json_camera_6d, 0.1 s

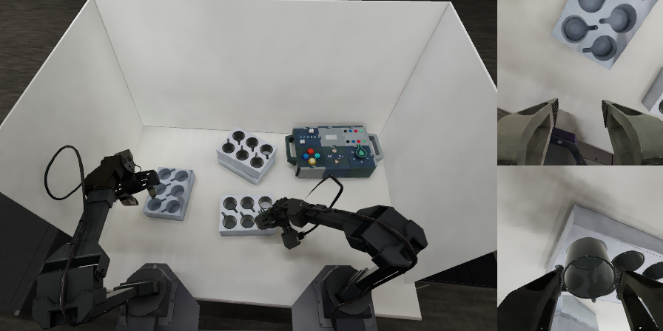R 76 188 966, -19 33 93, -89 33 -30, 50. L -332 108 868, 3 52 85, 92 -35 18, 46. Camera 1030, -2 -53 -85
{"right": {"position": [0.076, 0.188, 0.966], "rotation": [0.408, 0.884, -0.228, -0.893, 0.335, -0.302], "gripper": 0.050}, "left": {"position": [-0.332, 0.108, 0.868], "rotation": [-0.393, -0.780, 0.488, 0.919, -0.349, 0.183], "gripper": 0.046}}

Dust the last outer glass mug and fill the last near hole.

{"right": {"position": [0.079, 0.192, 0.969], "rotation": [0.422, 0.847, -0.323, -0.898, 0.342, -0.277], "gripper": 0.036}, "left": {"position": [-0.332, 0.108, 0.868], "rotation": [-0.394, -0.779, 0.488, 0.919, -0.350, 0.184], "gripper": 0.046}}
